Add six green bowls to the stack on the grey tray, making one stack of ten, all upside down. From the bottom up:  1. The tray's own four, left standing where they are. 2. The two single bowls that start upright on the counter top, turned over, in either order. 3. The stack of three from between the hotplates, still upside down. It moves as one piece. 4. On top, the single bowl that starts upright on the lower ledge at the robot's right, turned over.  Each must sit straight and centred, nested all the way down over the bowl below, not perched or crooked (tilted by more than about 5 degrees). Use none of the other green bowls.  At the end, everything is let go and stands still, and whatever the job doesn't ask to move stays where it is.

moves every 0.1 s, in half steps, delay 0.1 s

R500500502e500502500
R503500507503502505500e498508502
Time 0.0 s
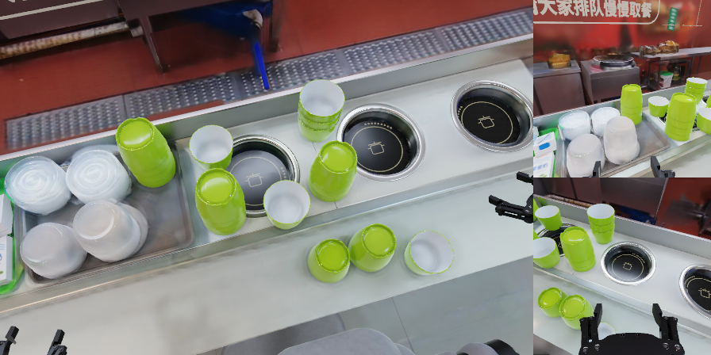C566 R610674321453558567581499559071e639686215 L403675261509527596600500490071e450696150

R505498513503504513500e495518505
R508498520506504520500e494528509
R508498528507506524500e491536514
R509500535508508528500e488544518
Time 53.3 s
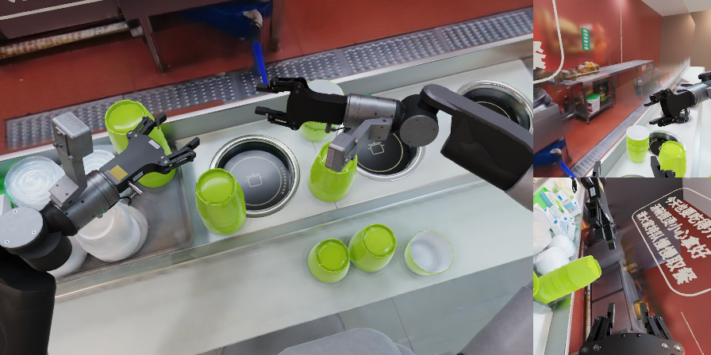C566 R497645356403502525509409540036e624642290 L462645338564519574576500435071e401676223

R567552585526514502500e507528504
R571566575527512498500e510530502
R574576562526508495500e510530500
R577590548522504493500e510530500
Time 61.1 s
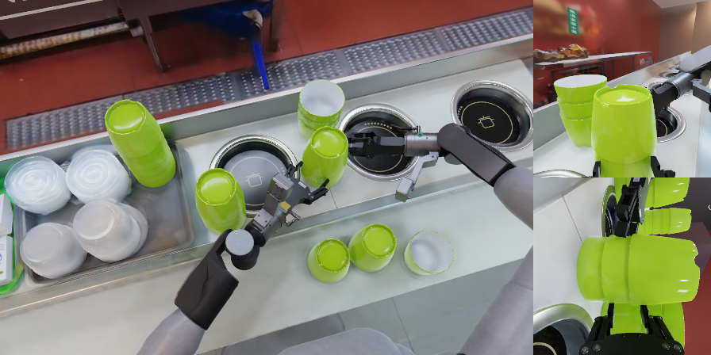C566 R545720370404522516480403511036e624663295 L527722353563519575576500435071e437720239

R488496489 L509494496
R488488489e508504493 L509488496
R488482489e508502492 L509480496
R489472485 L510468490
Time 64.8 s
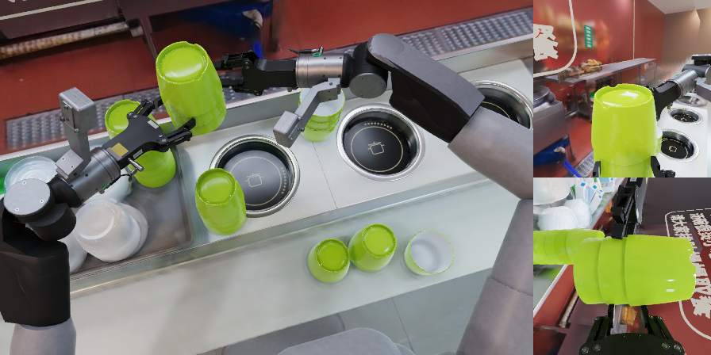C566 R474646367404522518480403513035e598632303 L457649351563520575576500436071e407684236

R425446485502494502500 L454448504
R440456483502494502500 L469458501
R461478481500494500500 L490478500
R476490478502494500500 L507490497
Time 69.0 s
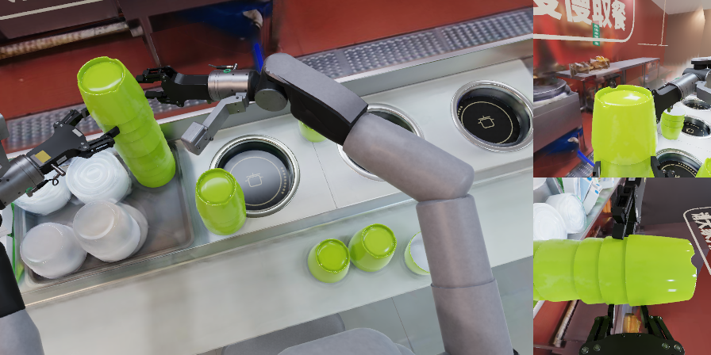C566 R437663372404521518482403514035e562644310 L420666356563519575577499436071e404679232

R490524481 L519526498
R488524481 L517526498
R488518481 L517522498
R490514481 L518516500
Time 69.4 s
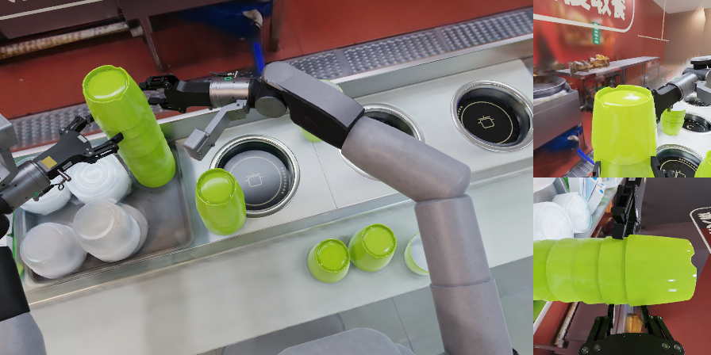C566 R437669372404521518482403514035e562646310 L420671356563519575577499436071e404681232

R494504488e499516504 L514506501
R499502496e497516503 L510506500
R506502501 L504506499
R511504505 L497506495
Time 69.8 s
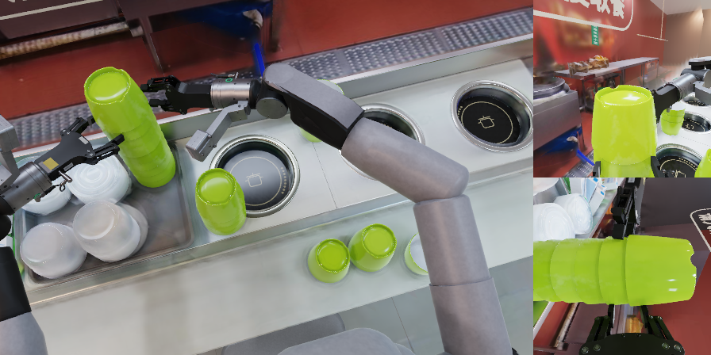C566 R437669372403520516482403514035e563648311 L420671356564518574576499435071e404681231

R519500506 L488504489
R525496510 L481498485
R539480507496502499500 L474482472e488480473
R552464505491506496500 L468466458e484474462
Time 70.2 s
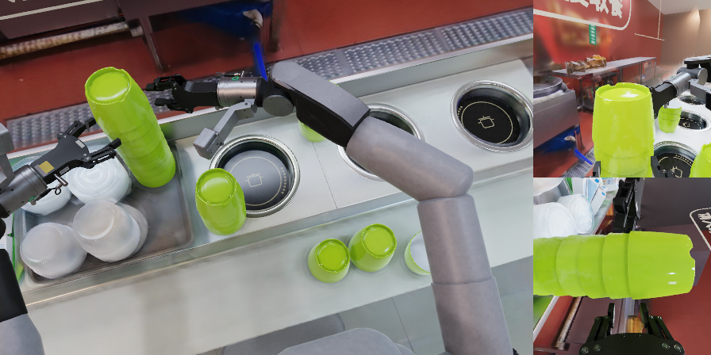C566 R442669372403521515481403516035e568646311 L417670352565518574575498434071e403679229

R571444502482514496492 L464454439
R582432492477520495492 L467446427
R584428480475522494490 L473442420
R582426473474520496494 L481442420
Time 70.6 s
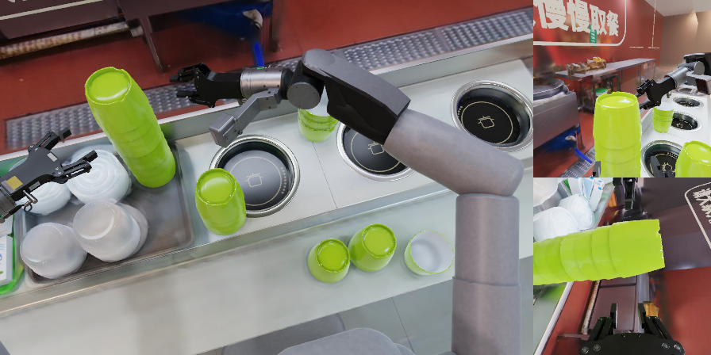C566 R457659372408530524480409536026e581638309 L411659338565518574575498434071e400675220

R548450480486510499500 L490470453
R515474495 L497494485
R500496498 L502504498
hold
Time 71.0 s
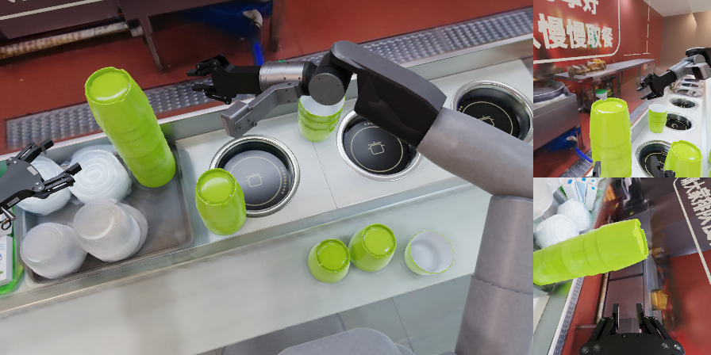C566 R463654369409532526481412543023e589634306 L410655332565519574575499434071e399672214

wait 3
R508502502498502500500e506502499
R527516508492506500500e522514501
R554536516481510502500e543530501
R581558522471514502500e564546500
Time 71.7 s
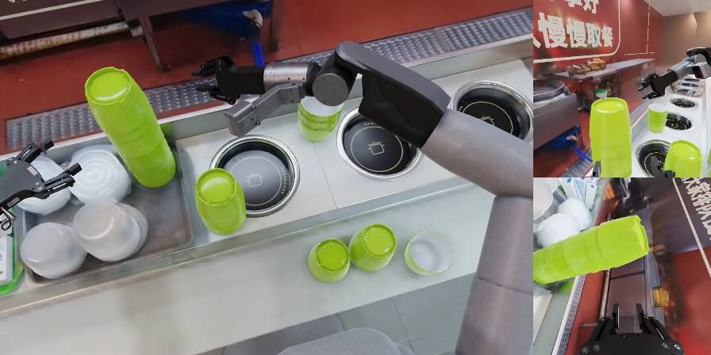C566 R467655370410533527483413547023e593636306 L410655332564519574576499434071e399672214

R606572522463520502500e580558491
R626582516459522501500e595566480
R640590505457524501500e602570467
R652592491455526500500e605570450
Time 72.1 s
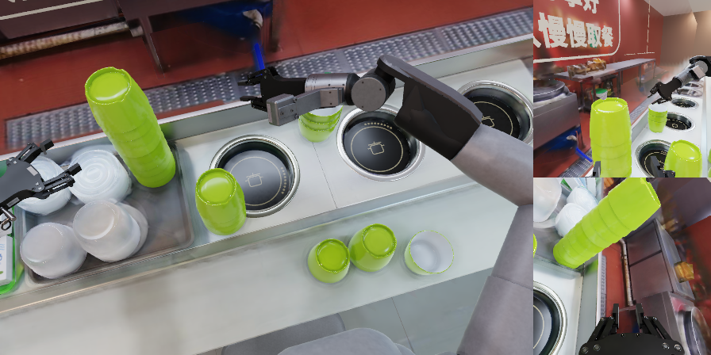C566 R493672374414542531493432573023e612649301 L410655332564519574576499435071e399672213

R660592472453526500500e605568433
R663588458453526498500e600560418
R660584443456526494500e591548405
R650574433461524493500e580534397
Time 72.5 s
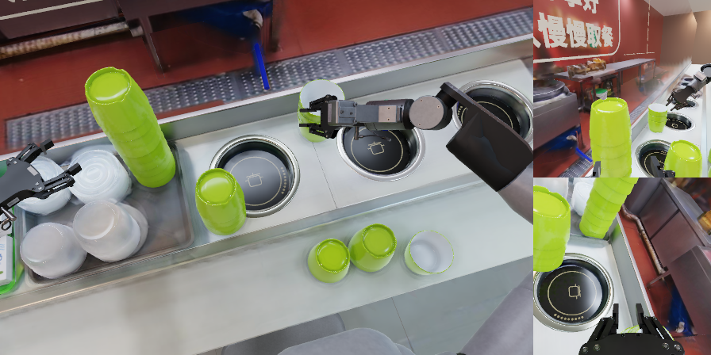C566 R521688367420553530505457590023e629659289 L410655332564519574576499434071e399672213

R638564424465522492500e569520394
R624554421467522491500e554510397
R603542425471518492500e541502407
R580530434477514491500e527496424
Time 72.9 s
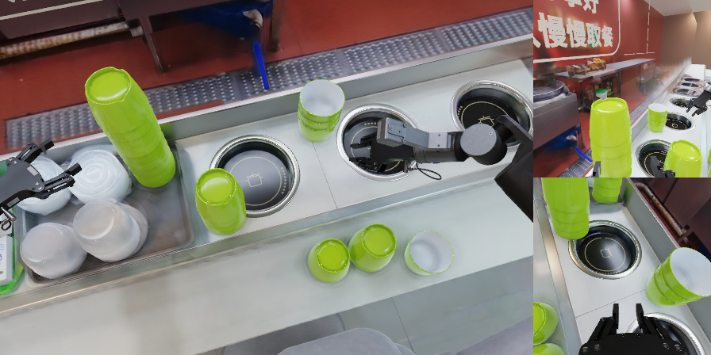C566 R550701349429566526519482597023e643663268 L410655332564519574576499434071e399672213

R558520449483512492500e517494442
R534512469491506496500e510494463
R513510487e503496484
R503506497
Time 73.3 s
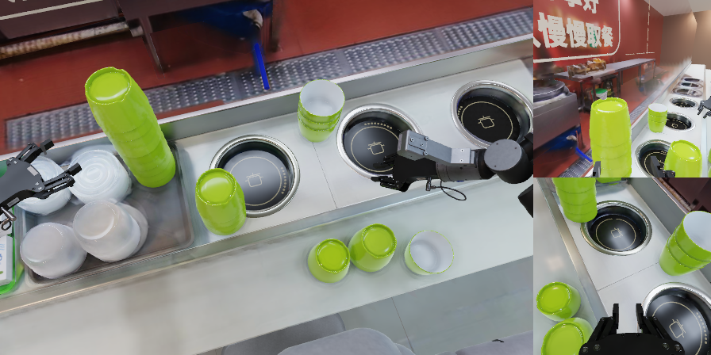C566 R558704342433570524524489597023e646663259 L410655332564519574576499434071e399672213

hold
hold
hold
R511512498496502499500e501498494
R543544491489508495500e504494480
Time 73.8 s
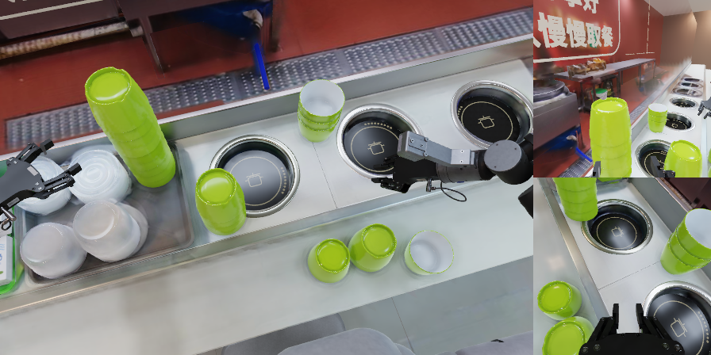C566 R558704342433570524524490597023e646662258 L410655332564519574576499434071e399672213

R583584477477516491500e508484463
R620614459469522485500e507472452
R641622439463522482500e505458450
R650614427462522477500e500448455
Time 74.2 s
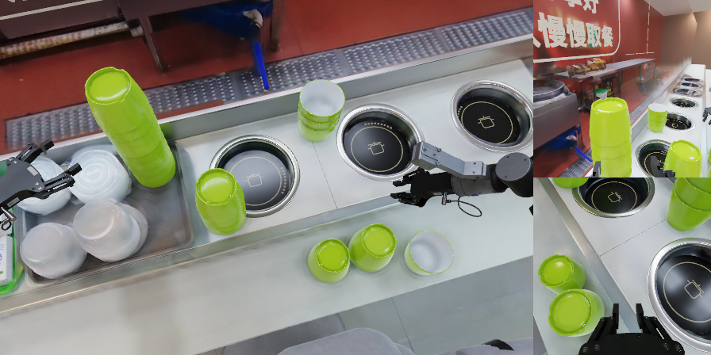C566 R576721336441578519534503594023e647658251 L410655332564519574576499434071e399672213

R642596423466520476500e496446464
R616568430474516480500e494452474
R574538451482510488500e495466485
R531516478493504494500e497486495
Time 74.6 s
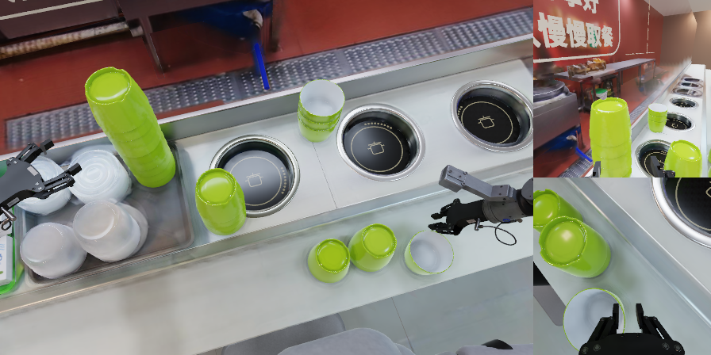C566 R602738322455589507547517587023e647649244 L410655332564519574576499434071e399672213

R507504495
hold
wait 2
R500510498
R499520496
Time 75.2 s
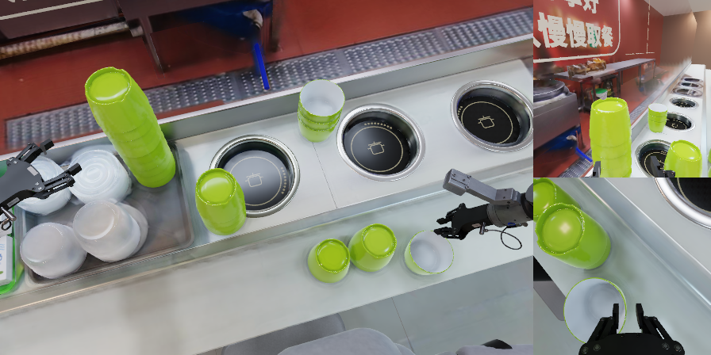C566 R604739321456589507548517586023e646648244 L410655332564519574576499434071e399672213

R495524495
R493524494
R493526492
R495528493
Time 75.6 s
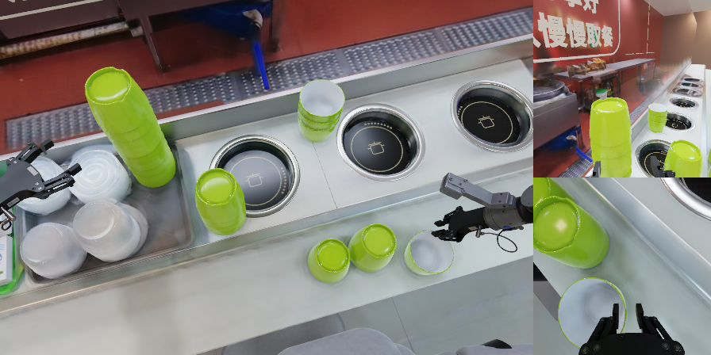C566 R603744321456589508548516586023e646648245 L410655332564519574576499434071e399672213

R495528493498500502495
R495528495498500502495
R497528495498500500495
R497526493
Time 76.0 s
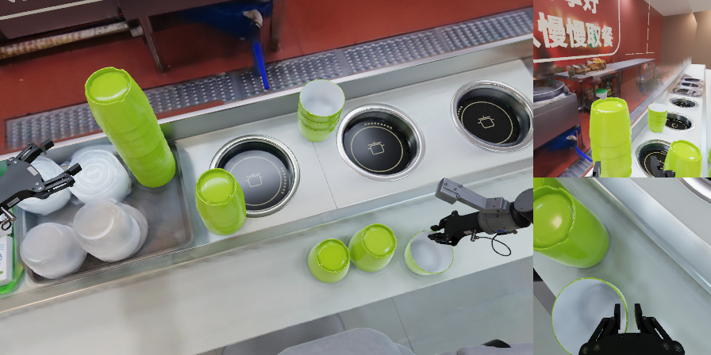C566 R602749320456589507548517586018e647649247 L410655332564519574576499434071e399672213

R497516495500498500482
R498508498500500500483
R500502500500500500494
hold
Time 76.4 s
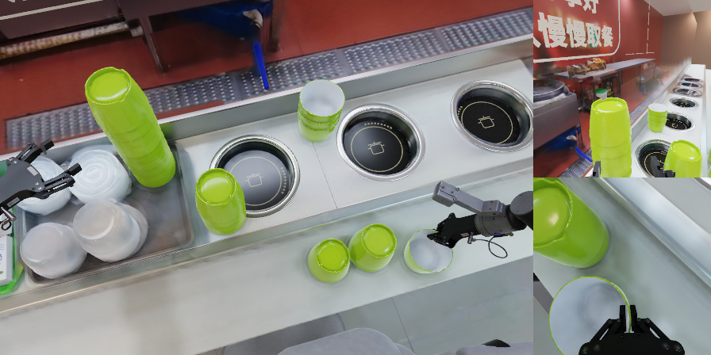C566 R602751319455589507548517586005e647650247 L410655332564519574576499434071e399672213

hold
hold
R502488498
R502472498
R505446522507498506496
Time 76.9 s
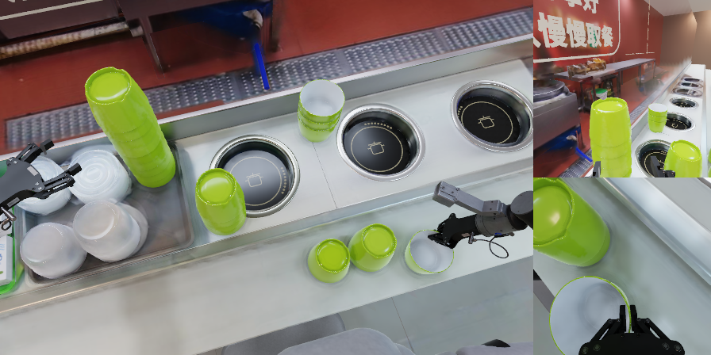C566 R602749319456590506547518586005e647649246 L410655332564519574576499434071e399672213

R511430541516498512496
R508416555525498516496
R498408557531496519496
R496442536520496513496
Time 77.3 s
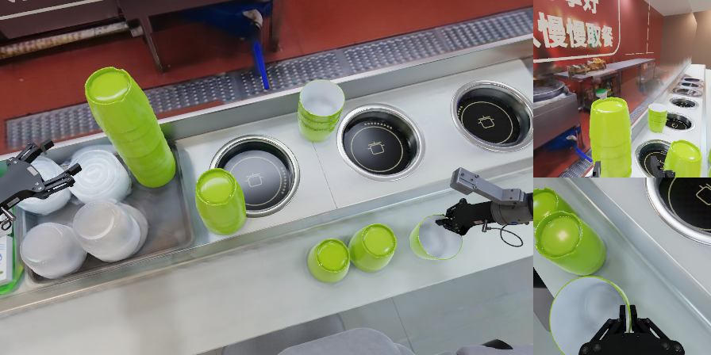C566 R602733328446582518543509590005e646648243 L410655332564519574576499434071e399672213

R501480513505500503496
R500496502
R498496502
R498496502
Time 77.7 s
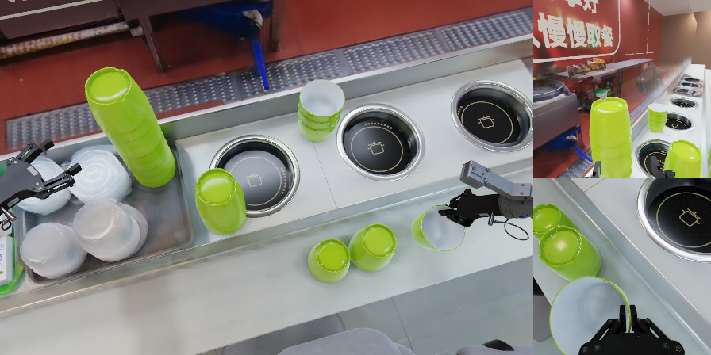C566 R603731329445581519542507590005e646648242 L410655332564519574576499434071e399672213

R498496502
R498496502
R498496502
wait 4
R496480509511498507496
R490458516522496513496
R482448518527494518496
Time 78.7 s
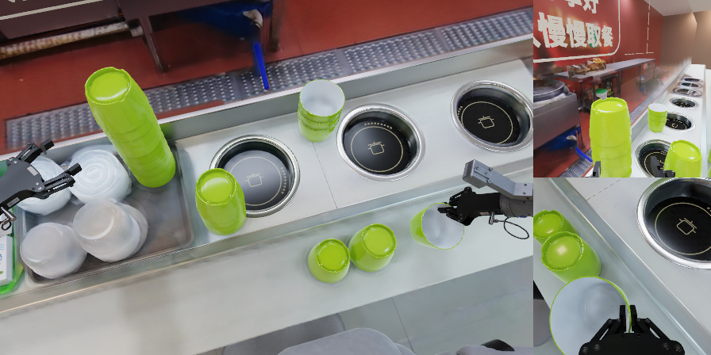C566 R602727330441578523541504591005e646648240 L410655332564519574576499434071e399672213

R471444520528494521496
R458440523531494519496
R448438521531494519496
R438436521530494521496
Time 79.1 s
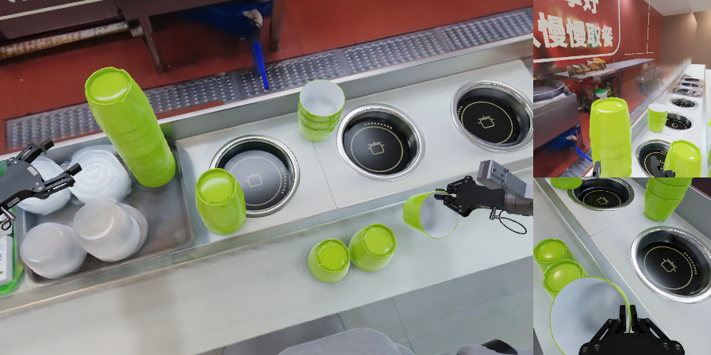C566 R592713336428560536536488592005e646648236 L410655332564519574576499434071e399672213

R434438520530494521496
R426436518532492521496
R418434517532492521496
R413434515530492521496
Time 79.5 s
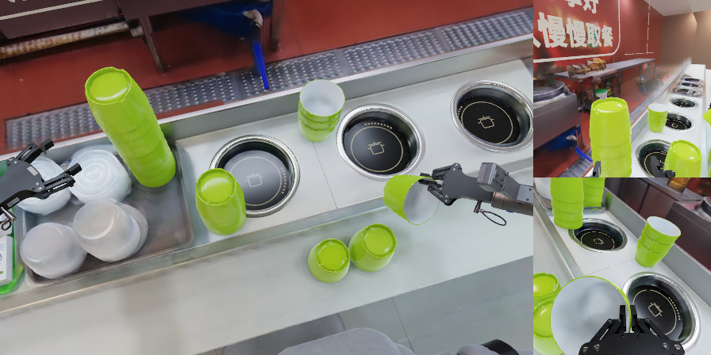C566 R578700340419538545536472589005e647651236 L410655332564519574576499434071e399672213

R409432513530492523496
R408434510530490521496
R406436508528490521496
R406434508528492521496
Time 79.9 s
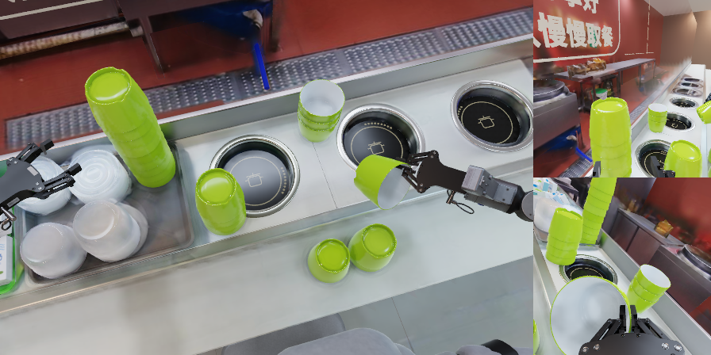C566 R562687343413518546536459584005e647654240 L410655332564519574576499434071e399672213

R405434505528492521496
R403434501528490521496
R402436499528490521496
R402436497528490521496
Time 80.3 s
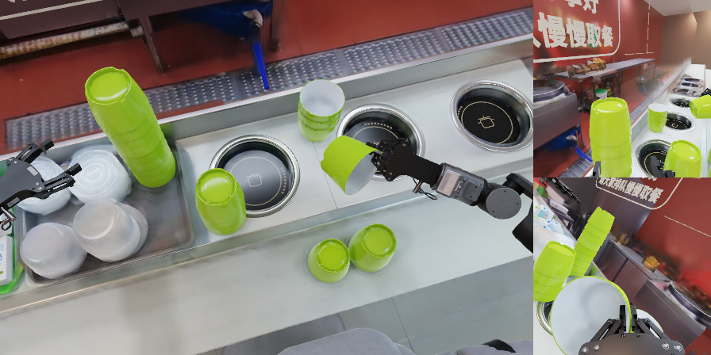C566 R541672345410493543540446574005e647660254 L410655332564519574576499434071e399672213

R403434495526490520496
R403434493526490520496
R403432493528492521496
R404434491528492521496
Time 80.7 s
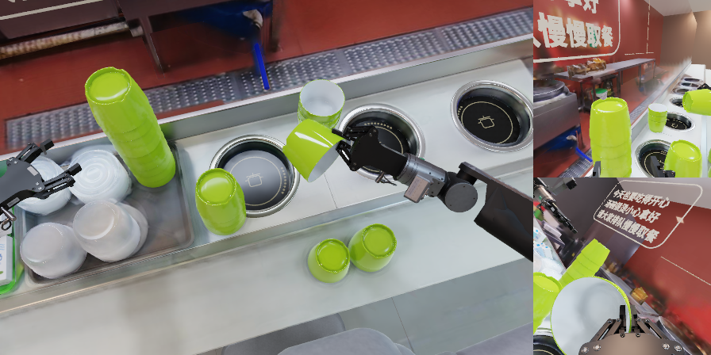C566 R522658344410472535544438564005e641666270 L410655332564519574576499434071e399672213

R404434489528490521496
R405434485526490520496
R405432483526492520496
R406432481528492521496
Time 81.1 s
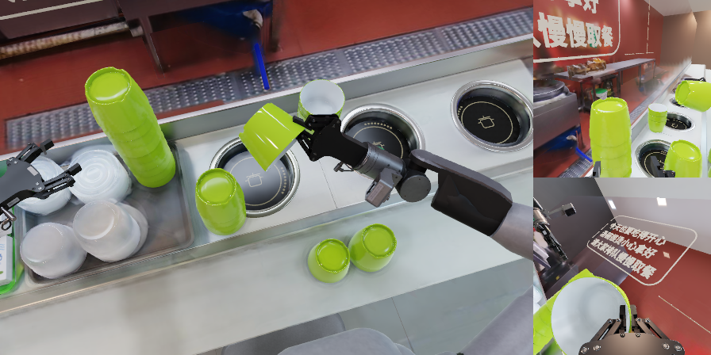C566 R506646342413456524550432555005e631671286 L410655332564519574576499434071e399672213

R406434479528492521496
R409434476528492521496
R410432472528490523496
R428444476522492519496
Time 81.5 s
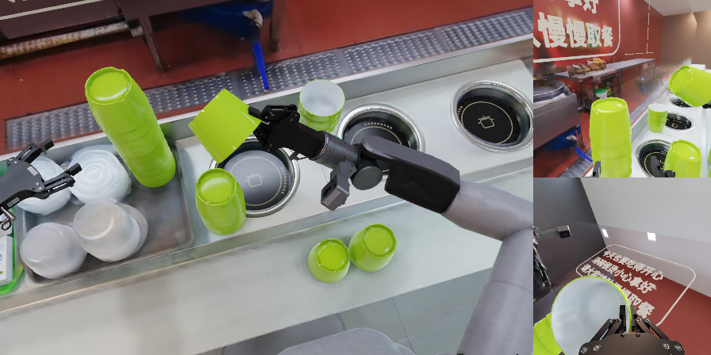C566 R485631337421439506558430541005e613676302 L410655332564519574576499434071e399672213

R443456479517494514496e429498535
R470476489508496508496e463492518
R489492495
hold
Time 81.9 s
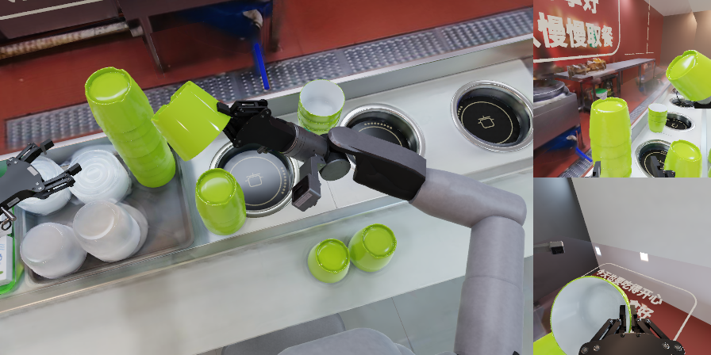C566 R478626334425434499561430537005e602676307 L410655332564519574576499434071e399672213

hold
hold
L506498501500500498500e500502500
L519488508500500490500e502504502
L538476515500504480500e502510509
